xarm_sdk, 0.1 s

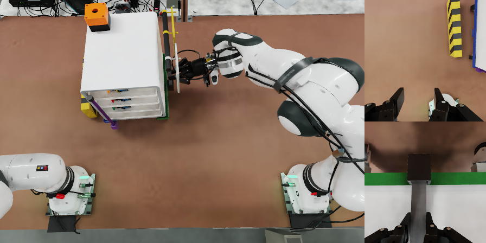R 467 75 162, -7 94 -35, -100 -8 -1, 25. L 299 654 476, -1 0 -100, 3 -100 0, 50. Camera -98 20 1039, 36 0 -93, -1 -100 -1
right.set_servo_cartesian([467.4, 75.2, 161.6, -178.7, 69.7, -84.3])
right.set_gripper_position(237)
left.set_servo_cartesian([299.0, 654.3, 476.3, 179.9, 0.3, 1.5])
left.set_gripper_position(475)

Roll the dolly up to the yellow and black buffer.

right.set_servo_cartesian([477.0, 83.1, 160.5, -179.8, 70.2, -82.8])
right.set_gripper_position(2)
left.set_servo_cartesian([299.0, 654.3, 476.2, 179.9, 0.2, 1.4])
